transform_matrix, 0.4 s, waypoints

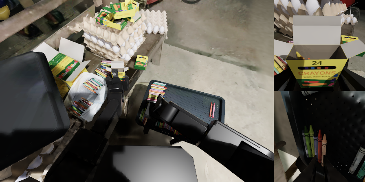R 436 -40 -51, 8 36 -93, -34 -87 -36, 12. L 634 124 56, 97 4 -24, 4 -100 0, 70. Base. Camera 219 24 596, 50 0 -86, 1 -100 1
right matrix: 0.939 -0.336 0.079 0.436 -0.341 -0.869 0.358 -0.040 -0.052 -0.363 -0.930 -0.051; gripper: 0.012
left matrix: 0.237 0.040 0.971 0.634 0.014 -0.999 0.038 0.124 0.971 0.004 -0.237 0.056; gripper: 0.070
base: 0.000 0.000 0.000

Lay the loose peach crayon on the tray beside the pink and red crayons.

right matrix: 0.939 -0.334 0.078 0.434 -0.340 -0.874 0.346 -0.043 -0.048 -0.352 -0.935 -0.059; gripper: 0.014
left matrix: 0.238 0.040 0.970 0.634 0.014 -0.999 0.038 0.124 0.971 0.004 -0.238 0.056; gripper: 0.064
